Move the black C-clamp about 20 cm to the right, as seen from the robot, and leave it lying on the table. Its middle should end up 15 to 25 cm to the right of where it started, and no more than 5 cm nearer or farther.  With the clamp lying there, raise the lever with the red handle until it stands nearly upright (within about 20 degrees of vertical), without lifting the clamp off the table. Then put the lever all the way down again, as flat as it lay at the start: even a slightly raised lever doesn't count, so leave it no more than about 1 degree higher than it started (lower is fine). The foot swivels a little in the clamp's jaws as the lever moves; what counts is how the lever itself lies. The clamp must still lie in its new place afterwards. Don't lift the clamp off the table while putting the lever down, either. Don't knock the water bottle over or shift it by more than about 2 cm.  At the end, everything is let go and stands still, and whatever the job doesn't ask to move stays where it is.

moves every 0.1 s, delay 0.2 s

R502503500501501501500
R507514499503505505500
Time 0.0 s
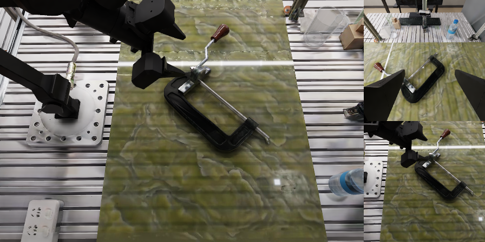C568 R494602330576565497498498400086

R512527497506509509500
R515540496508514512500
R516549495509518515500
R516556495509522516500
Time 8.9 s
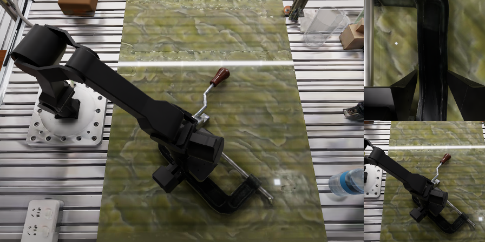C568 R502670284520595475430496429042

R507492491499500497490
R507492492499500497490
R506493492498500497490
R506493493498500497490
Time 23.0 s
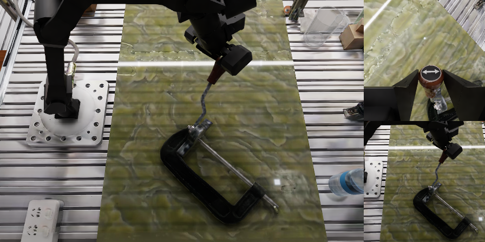C568 R521635347539592498557474422038

R495490494503501499500
R495491493503501499500
R493489492503502498500
R492489491503502498500
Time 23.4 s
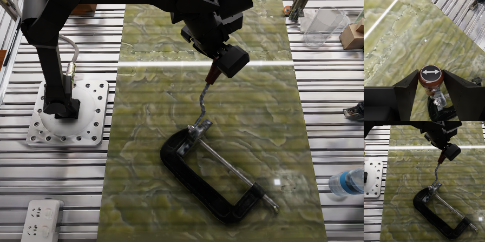C568 R519631345540591501555477420038

R493489491504501498500
R495492492503501499500
R494492492503501499500
R493491491503501498500
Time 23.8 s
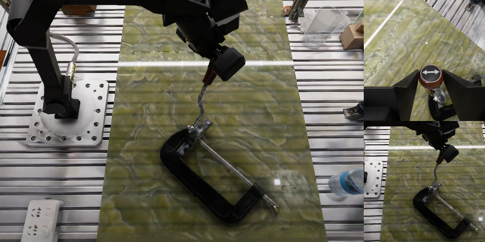C568 R516627342542590505553480418038

R492491490503501498500
R492491490503501498500
R494493492503501499500
R493494491503501499500
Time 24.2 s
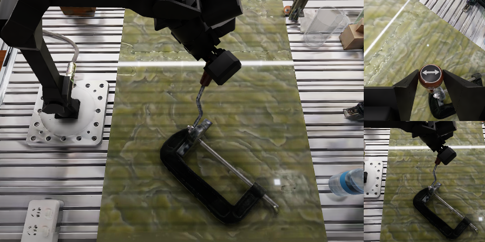C568 R513624339545589509552483417039

R492493490503501499500
R491493489503501499500
R490493489504502499500
R493495492503501499500
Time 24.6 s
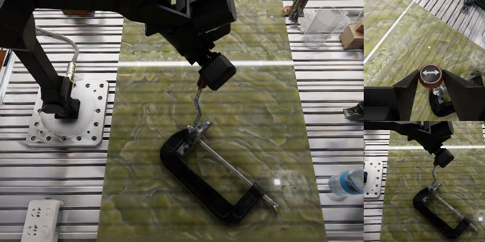C568 R510621335546588513551486415039

R493496491502501499500
R493497491502501499500
R492496491503501499500
R493497491
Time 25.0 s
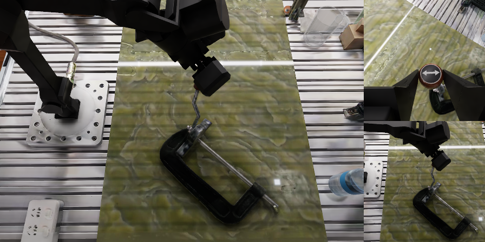C568 R507619332548586517550489414038

R494498492502501500500
R494498493502501499500
R495499494
R496499495501500500500
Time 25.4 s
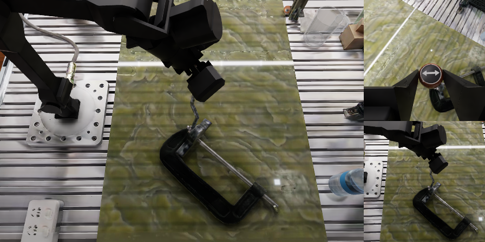C568 R505617329549585519549491413038

R496499495502500500500
R495499494
R496500495
R496500496501500500500
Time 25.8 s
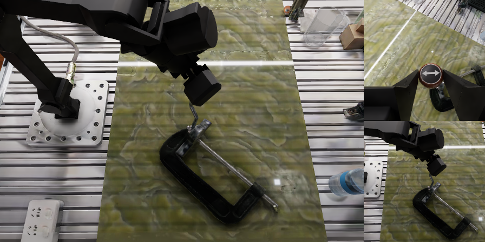C568 R503617328550584521549493413038

R496500496
R497500495501501500500
R497500496
R496501496501501501500
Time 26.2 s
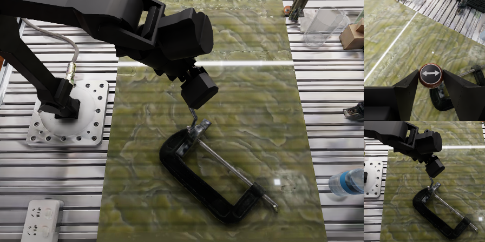C568 R502616327550583522549494413038

R496500495501500500500
R496500495
R496500495501501500500
R496500495
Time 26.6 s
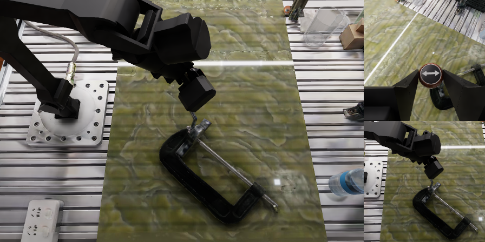C568 R501616325551583524549495413038

R497500496501501500500
R498501498
hold
hold
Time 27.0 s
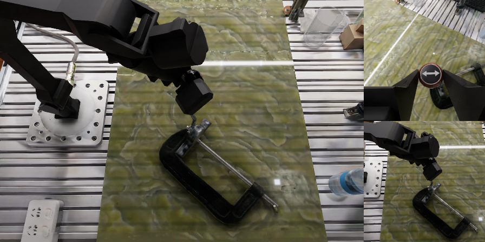C568 R500616324551582525549496413038

hold
R502501502499500501500
R505502505
R508503508497500501500
R509503509496500501500
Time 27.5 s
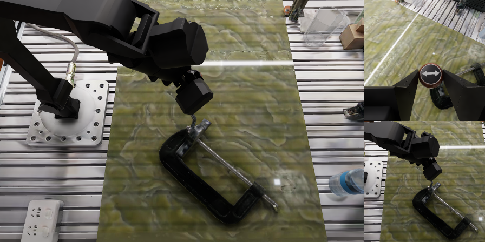C568 R501616325551583523549495413039

R510504511496500501500
R510504511497500501500
R510503510497500501500
R510504510497499501500
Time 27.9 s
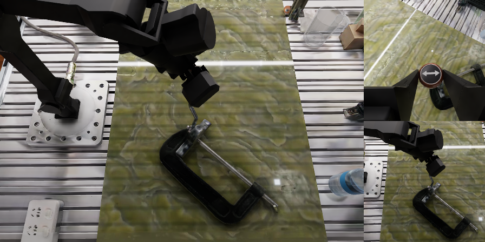C568 R504618329549585519549491413039

R511505509496499501500
R511506510496499501500
R511505511497500500500
R510504509497500500500
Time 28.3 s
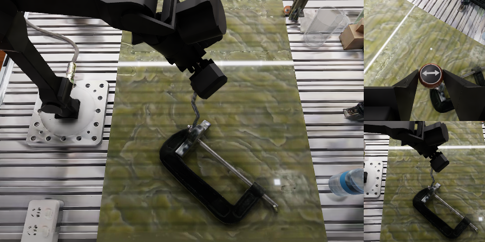C568 R508620333546587515550488414039

R509505509496500501500
R509506510496499501500
R510506510496499500500
R510506510496499500500
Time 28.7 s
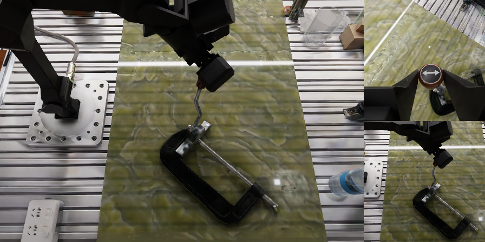C568 R511622337545589511550485415039

R508505508
R508505507497499501500
R509507508497499501500
R509508509496499501500
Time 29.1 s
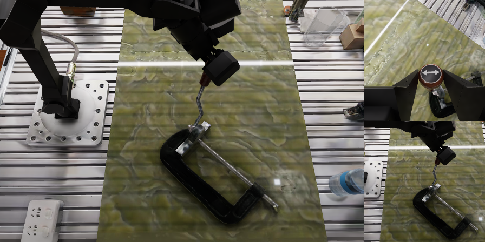C568 R514625340544590507552481416039

R509509509496499501500
R507507508497499501500
R507507507497499501500
R508508508497499501500
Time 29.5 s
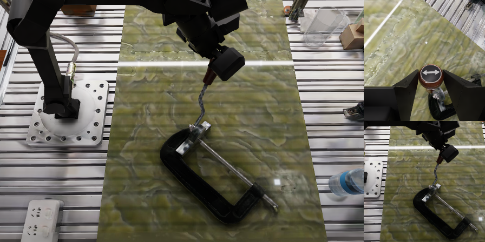C568 R517628343542591503553478418038

R509510509497498501500
R508510508497498501500
R506508506497499501500
R506508506497499501500
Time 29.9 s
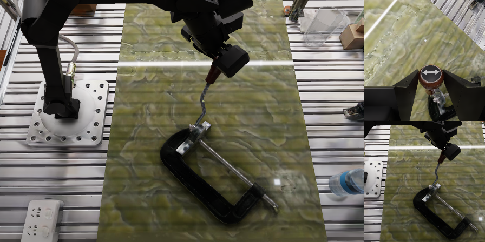C568 R520632346540592499555475420038

R507510507497499501500
R508511508497499501500
R508512507497499501500
R506509505497498501500
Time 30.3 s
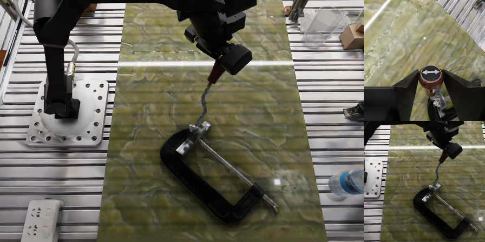C568 R522636349538592495557473422039

R505510505497498501500
R505511506497499501500
R506512506497499501500
R506513505497499502500
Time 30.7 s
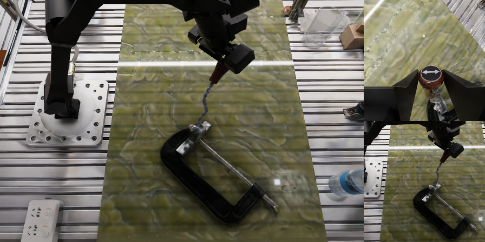C568 R524641351536593492559471425038

R505510505497498501500
R505510505497498501500
R504513505497498502500
R505514505497498502500
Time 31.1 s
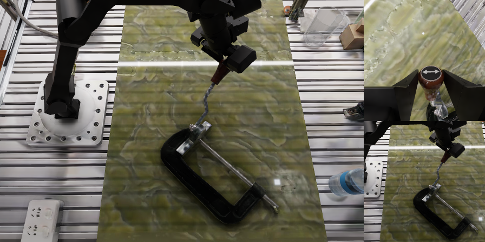C568 R526645352534593489561469427038

R504514505497498502500
R504510503
R504511503498499501500
R503513503497498502500
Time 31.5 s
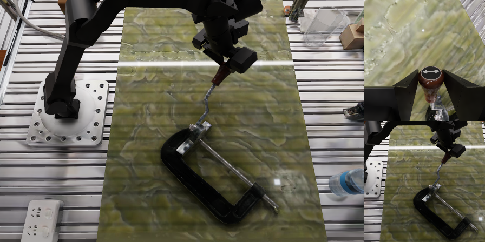C568 R527650354532594485563467430038

R503515503497498502500
R504514503497498501500
R503511503497499501500
R502511502498499502500
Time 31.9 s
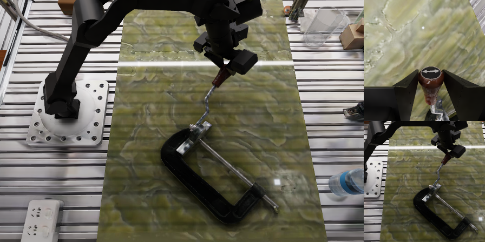C568 R528656355530594483566466433038

R502512501498499502500
R502511501498498501500
R502510501498498501500
R501509502498499501500
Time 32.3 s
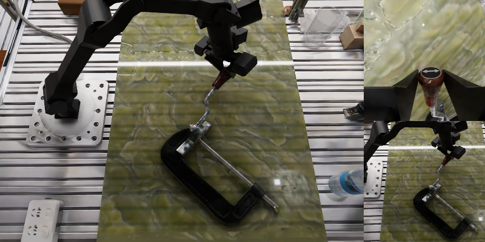C568 R528660355528594480568466435038

R502509502498499501500
R501507500
R501506500499499501500
R501506501
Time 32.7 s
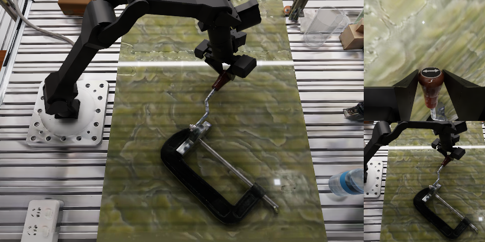C568 R529664356527594478569465437038

R501506501499499501500
R501505500
R501505500
R500505501499499501500
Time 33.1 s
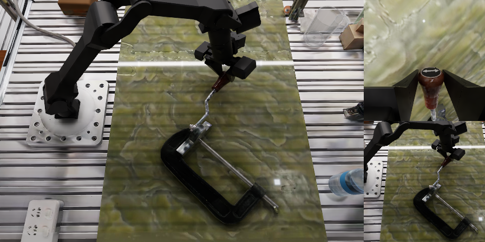C568 R529666356526594477570465438038

R501505500
R501505501
R500505500499499501500
R501504500
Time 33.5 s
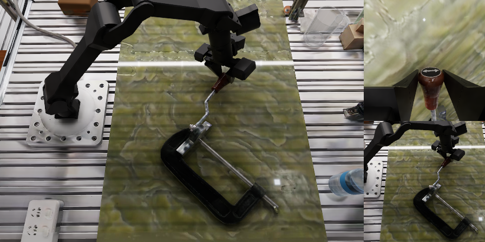C568 R529668355525594476571465439038

R501504500
R501504500499499501500
R500506500
R501504500
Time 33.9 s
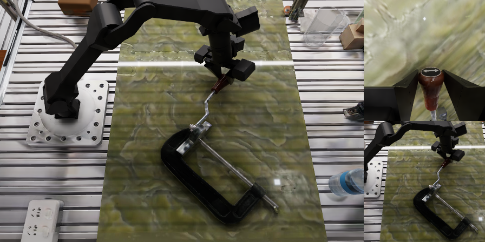C568 R529670355524594475572466440038

R500502501
hold
hold
hold
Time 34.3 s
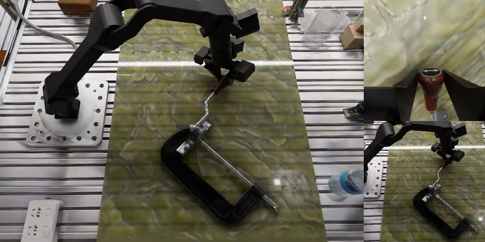C568 R529671355523594474573466440038

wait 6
R501500500500500500514
R500501500499500500512
R500500500500500500506
hold
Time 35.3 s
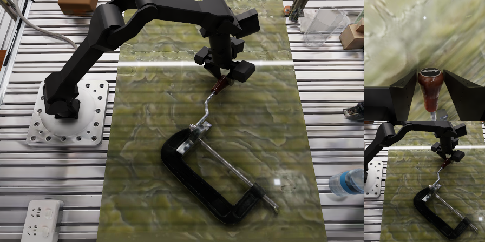C568 R529671355524594474572465440054

hold
hold
hold
R498494502500500500508
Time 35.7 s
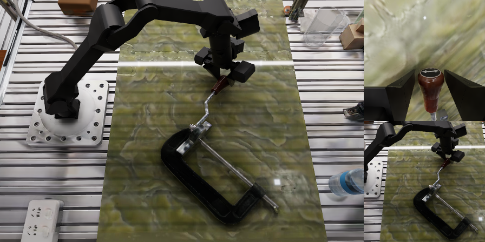C568 R529671355524594474572466440048

R497489503500500500508
R496486504
R496486504
R496486504
R496487503
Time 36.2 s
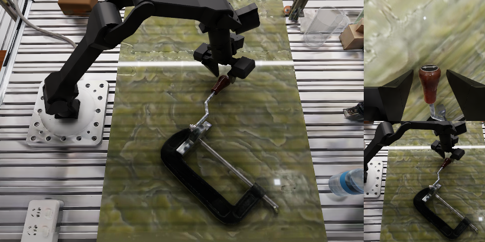C568 R528666356524594474573465440056

R496488503499500500521
R496486503500500500521
R497485503500500500511
R496486504
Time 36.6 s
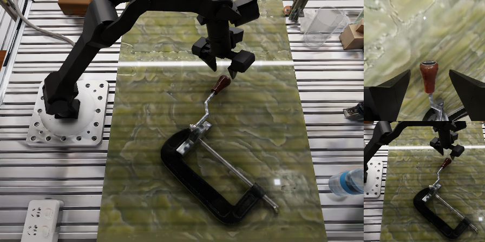C568 R526661358524594474573465441080

R496486504
R496488504
R498493502
R499498500
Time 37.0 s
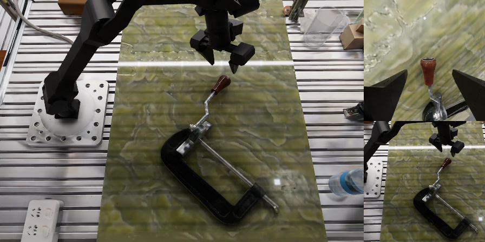C568 R525655359524594474573465441077

hold
hold
hold
hold
